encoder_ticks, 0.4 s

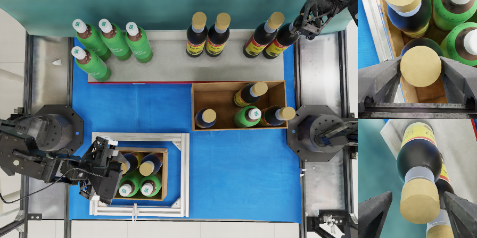R joints -62 -4 3 1 91 143, 298 -310 271, 0 1 -100, -90 43 0, 54. L joints -20 -29 38 3 52 -5, -96 178 225, -12 -46 -88, -96 27 0, 35. Camera 3 2 870, 6 2 -100, 0 -100 -2
1337,2003,2077,2056,3086,3671,54,1817,1723,2477,2079,2640,1987,35

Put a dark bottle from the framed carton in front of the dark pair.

1337,2011,1983,2056,3175,3672,54,1819,1720,2429,2073,2697,1993,0
